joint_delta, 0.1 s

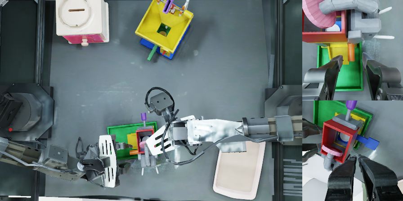R joints 5 8 9 8 54 66, -76 -17 153, -15 31 -94, 42 -84 -34, 0. L joints -28 3 36 34 31 119, -134 87 81, 5 -48 -87, -99 -10 0, 37. Camera 6 -4 876, 5 3 -100, 1 -100 -3

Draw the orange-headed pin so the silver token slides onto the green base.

L510513493512488490499
